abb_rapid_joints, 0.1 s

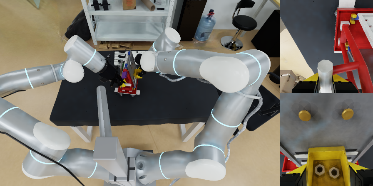R joints 63 -46 -37 112 17 53 -65, 577 -45 155, 6 47 -88, 99 -13 0, 56. L joints 40 -34 -52 123 43 42 -126, 447 45 200, -8 -64 -77, 99 -12 0, 16. Camera -115 -42 965, 55 -1 -84, 1 -100 2
T_ROB_R: MoveAbsJ [63.3,-45.8,-37.2,112.0,16.9,52.9,-65.0], vmax, fine, tool0;
T_ROB_R: g_MoveTo 55.6;
T_ROB_L: MoveAbsJ [40.3,-33.7,-51.7,123.2,43.2,41.7,-125.7], vmax, fine, tool0;
T_ROB_L: g_MoveTo 15.8;

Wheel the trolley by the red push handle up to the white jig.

T_ROB_R: MoveAbsJ [63.2,-46.0,-37.1,111.9,17.0,53.0,-65.0], vmax, fine, tool0;
T_ROB_R: g_MoveTo 14.2;
T_ROB_L: g_MoveTo 0.0;
